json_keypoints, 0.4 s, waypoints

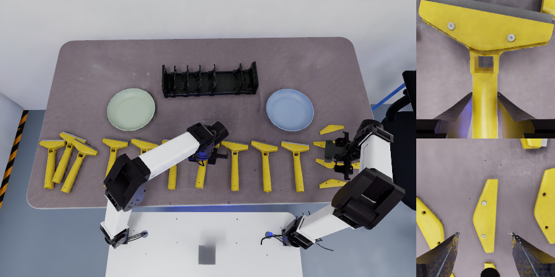R 267 -482 57, 0 0 -100, 98 -18 0, 53. L 269 11 47, 2 -1 -100, -14 -99 1, 24. Camera 11 -6 964, 35 0 -94, 1 -100 0
{"right": {"points": [266.6, -482.2, 176.5, 231.2, -475.8, 56.4, 302.5, -489.1, 56.6]}, "left": {"points": [266.9, 12.4, 166.5, 266.4, -10.7, 46.7, 272.4, 32.6, 46.4]}}

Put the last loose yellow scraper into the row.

{"right": {"points": [266.7, -482.1, 176.4, 231.2, -475.8, 56.3, 302.7, -489.0, 56.5]}, "left": {"points": [261.3, 9.4, 168.3, 267.8, -0.8, 48.5, 268.2, 19.2, 48.5]}}
